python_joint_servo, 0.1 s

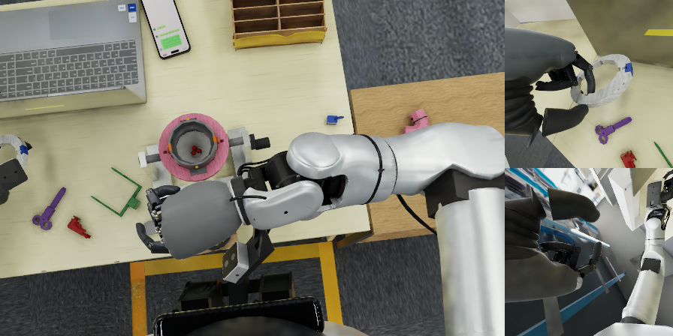R joints -77 -16 74 -115 69 7 -24, 244 70 457, 39 75 -53, -47 66 59, 38, tips 69 89 123, 68 128 145, 46 91 76, 21 106 83, 1 113 79. L joints -35 52 -61 -67 5 -11 1, 387 404 120, -19 -39 -90, -94 -20 29, 16, tips 58 -113 92, 56 -133 123, 32 -104 59, 13 -114 66, -8 -116 61. Camera 140 -43 1233, 20 -2 -98, -12 -99 0
right.servo_j([-1.343, -0.276, 1.296, -2.003, 1.211, 0.119, -0.419])
right.gripper.move(0.038)
right.move_thumb(0.069, 0.089, 0.123)
right.move_index(0.068, 0.128, 0.145)
right.move_middle(0.046, 0.091, 0.076)
right.move_ring(0.021, 0.106, 0.083)
right.move_little(0.001, 0.113, 0.079)
left.servo_j([-0.609, 0.906, -1.072, -1.170, 0.089, -0.196, 0.020])
left.gripper.move(0.016)
left.move_thumb(0.058, -0.113, 0.092)
left.move_index(0.056, -0.133, 0.123)
left.move_middle(0.032, -0.104, 0.059)
left.move_ring(0.013, -0.114, 0.066)
left.move_little(-0.008, -0.116, 0.061)

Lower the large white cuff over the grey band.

right.servo_j([-1.317, -0.286, 1.299, -1.997, 1.221, 0.088, -0.404])
right.gripper.move(0.036)
right.move_thumb(0.070, 0.089, 0.123)
right.move_index(0.069, 0.128, 0.145)
left.servo_j([-0.662, 0.896, -1.036, -1.263, 0.242, -0.353, 0.077])
left.gripper.move(0.000)
